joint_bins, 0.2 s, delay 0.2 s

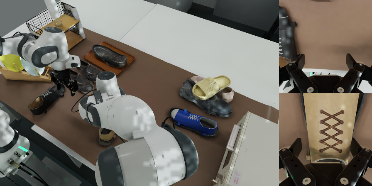R joints 24 13 25 -124 -2 131 46, 335 5 38, -11 0 -99, 10 -99 -1, 87. L joints 11 -29 -33 -146 -20 110 -10, 327 272 138, -21 -2 -98, 9 -100 0, 87. Camera -6 -375 965, 51 31 -80, 52 -85 1

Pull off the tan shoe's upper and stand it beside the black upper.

131 118 130 116 122 138 140 254 128 134 120 133 126 131 121 255
